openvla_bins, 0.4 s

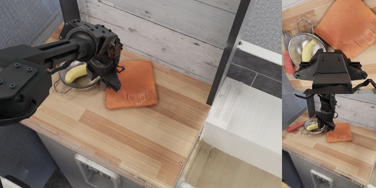R -83 -29 678, -13 38 91, 71 68 -18, 23. Camera 604, 0 -52 -86

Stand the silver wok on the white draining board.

129 130 133 129 129 130 0
